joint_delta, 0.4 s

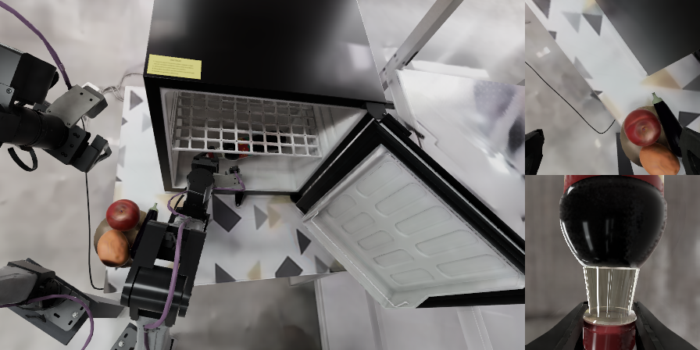R joints 19 116 49 53 -1 82, 493 23 122, 91 33 -24, -17 -21 -96, 30. L joints 12 75 90 -78 7 12, 281 190 311, 48 -2 -88, -3 -100 1, 90. Camera 115 -163 871, 48 4 -88, 47 -85 22

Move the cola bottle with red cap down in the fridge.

R512513533379525465470
